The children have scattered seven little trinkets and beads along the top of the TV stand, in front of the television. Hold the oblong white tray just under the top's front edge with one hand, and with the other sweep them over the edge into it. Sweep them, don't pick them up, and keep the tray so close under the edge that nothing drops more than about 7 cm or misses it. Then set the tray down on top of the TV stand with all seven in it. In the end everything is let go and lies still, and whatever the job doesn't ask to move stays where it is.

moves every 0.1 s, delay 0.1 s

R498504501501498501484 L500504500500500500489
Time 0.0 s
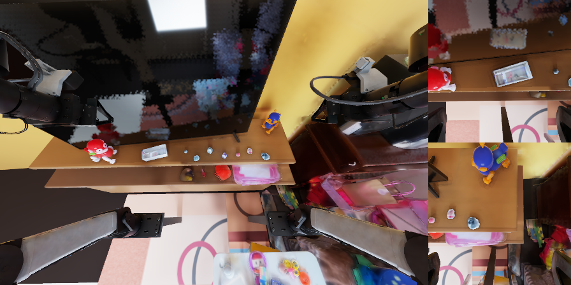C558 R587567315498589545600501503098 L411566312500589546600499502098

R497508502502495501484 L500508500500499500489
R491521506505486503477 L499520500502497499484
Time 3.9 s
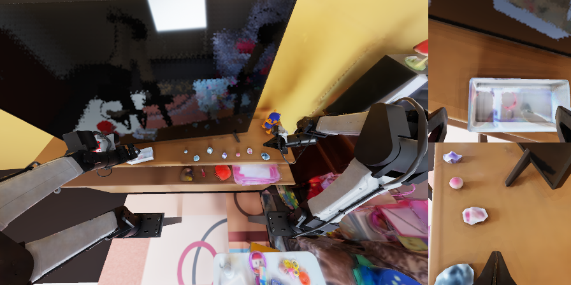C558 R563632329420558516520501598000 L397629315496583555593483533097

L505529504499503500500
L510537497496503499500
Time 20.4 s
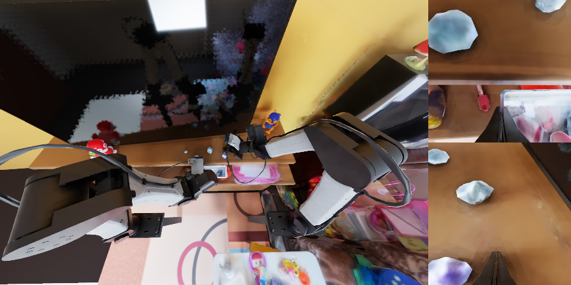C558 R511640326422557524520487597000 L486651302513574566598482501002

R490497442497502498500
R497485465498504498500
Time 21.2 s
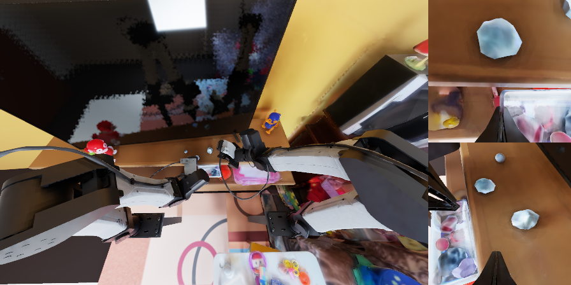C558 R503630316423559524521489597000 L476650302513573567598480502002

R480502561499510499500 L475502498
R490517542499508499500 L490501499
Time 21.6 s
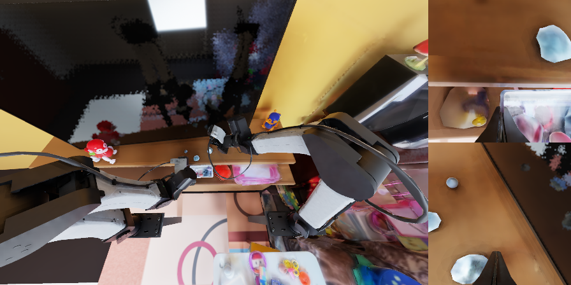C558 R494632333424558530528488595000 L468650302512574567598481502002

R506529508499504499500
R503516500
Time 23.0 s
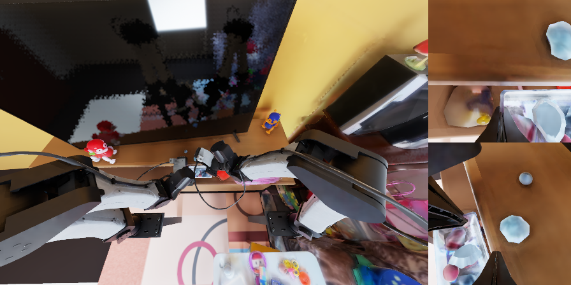C558 R481637310427563528529491595000 L464652302512575565598482503002

R487485546504489504500 L465495499497502499498
R494499520502489501500 L476495499498504499498
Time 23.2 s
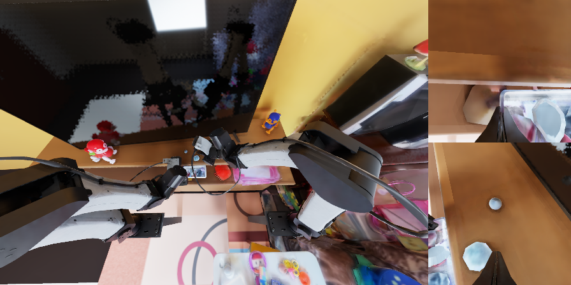C558 R479632321425560529528489595000 L457652302511576564598482505002

R498502504501491500500 L486496500499504500498
R499499498502494501500 L496498500499503500498
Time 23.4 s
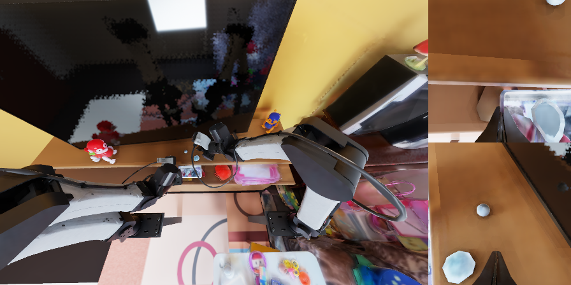C558 R478633324424560525524490597000 L453651302512577563598481504002

R499497501502496501500
R500497502502497501500
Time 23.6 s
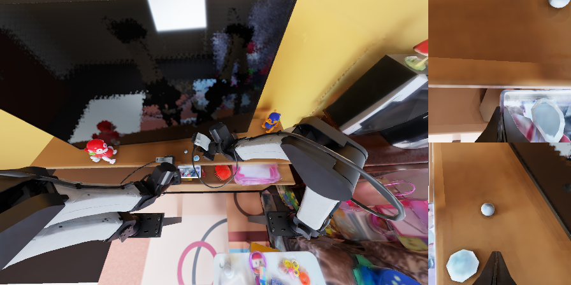C558 R478633323424560524522490597000 L452651302512577562598482503002

R501497503502498501500 L501499499
R502499502
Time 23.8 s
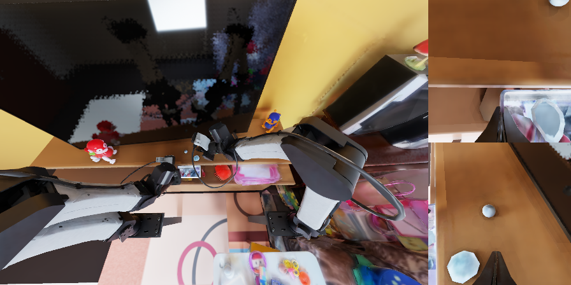C558 R477633323423560523521489597000 L452651302513577562598482503002

R502499502
hold
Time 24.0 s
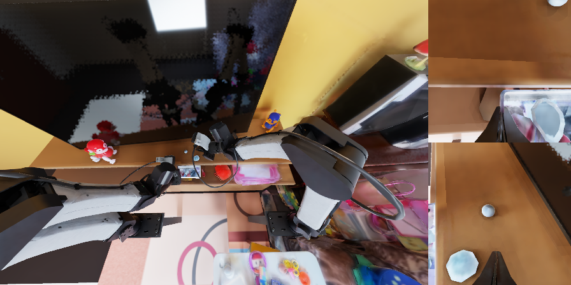C558 R477633323423559523520489597000 L452651302513577562598481502002

hold
hold
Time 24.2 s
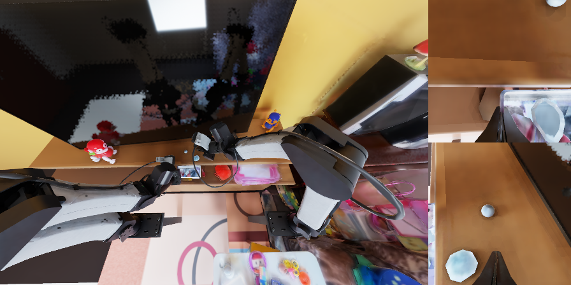C558 R477633324423559523520488597000 L452650302513577562598481502002

hold
hold
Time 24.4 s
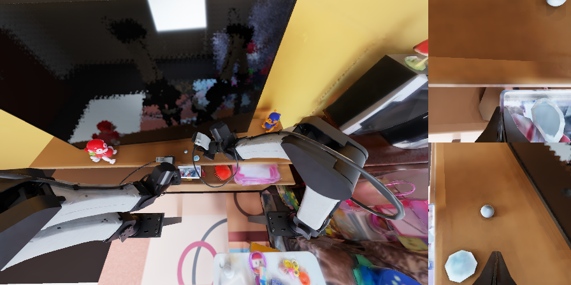C558 R477632324423559523520488597000 L452651302513577562598481502002

hold
R491501506499505498500 L493499499
R482501511499509497500 L487499499499500500498
R470502520498516495500 L476499499497501500498
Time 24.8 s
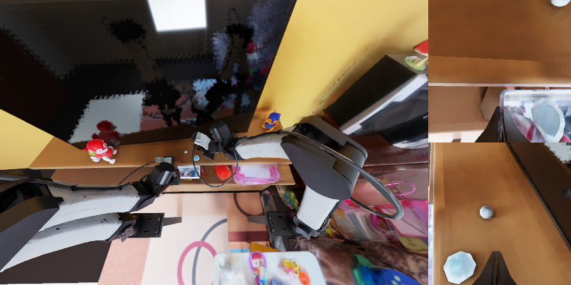C558 R477632325423559524521488597000 L451650301513577562598481503002

R463504522497521493500 L470499498496502500498
R468509520497520494500 L468499498496504500498
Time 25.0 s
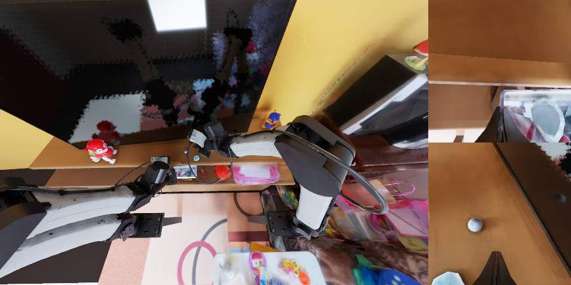C558 R471632328426562528526488596000 L445651301511579560598481506002

R477511518498519495500 L470498499497505499498
R490520513499515496500 L473497500497506499498
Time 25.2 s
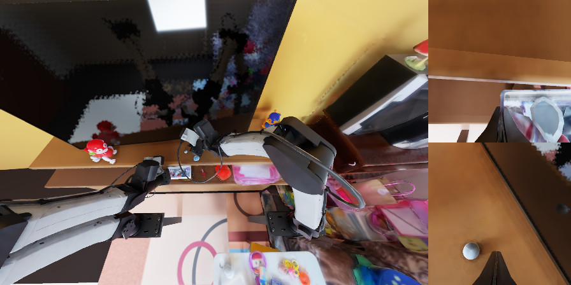C558 R465633331430564533533488594000 L438651300510581557598481509002

R496526508499511497500 L476497501498507499498
R499522503499507498500 L489496503500508499498
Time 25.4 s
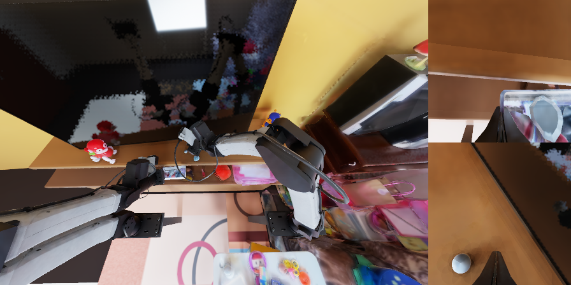C558 R464637333434565537538488592000 L432651299509583555598482511002

R499515501499505499500 L501495504501509499498
R498505500500503500500 L507494505502508499498
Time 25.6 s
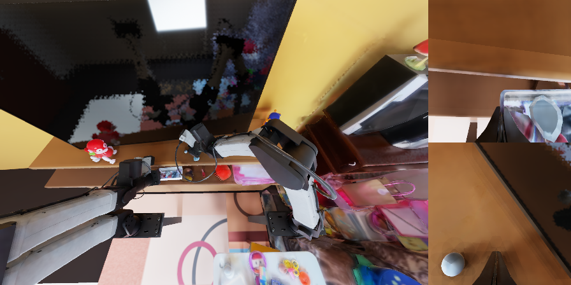C558 R464640333435566538540488591000 L429651299510584554598482510002

R498503499 L506494507502505499498
R498504498 L504495508502503499498
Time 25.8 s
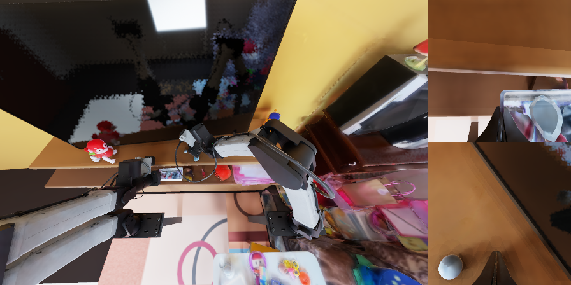C558 R464640334435566538541488590000 L429651298512584553598482506002

R498504498 L503495507
R493504489 L503495507
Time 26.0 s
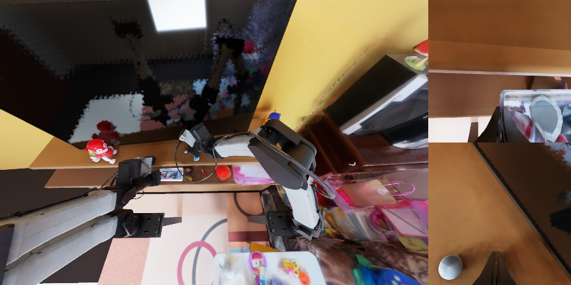C558 R464640334435566538541488590000 L430651298513584553598482505002

R488503481 L502495507
R477501463 L501497505
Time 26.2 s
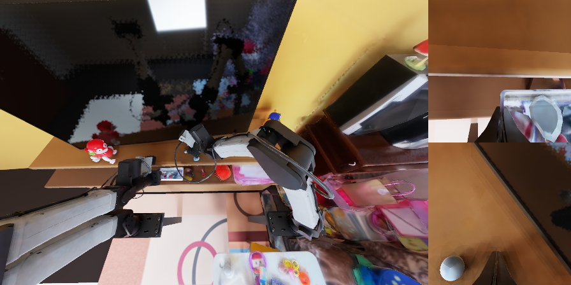C558 R463641332435566539542488590000 L430651299514583554598481504002

R471502449 L500499502
R470501443
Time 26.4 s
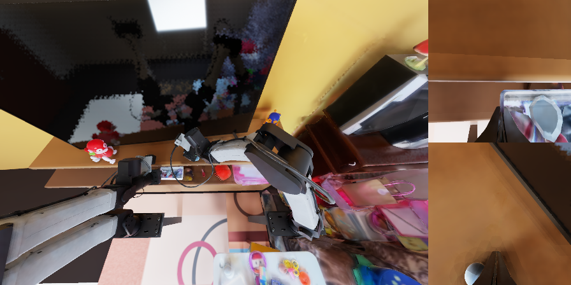C558 R458641326435565538541487591000 L430650300514583554598481504002

R472500444499503499500
R484498464500505499500
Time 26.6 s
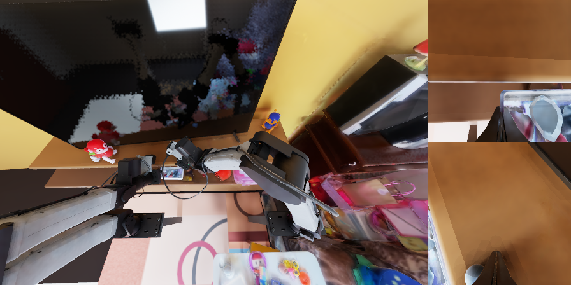C558 R451641315434565537538487592000 L430650300514583554598481504002

R493494482500506499500
R501484498500506500500
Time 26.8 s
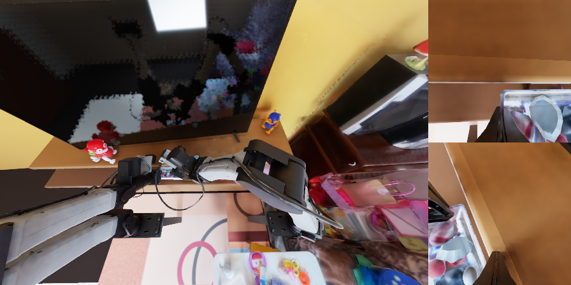C558 R447641307434566536538487592000 L430650300514583554598481504002

R504472506501505501500
R516467515502502503500 L504500501
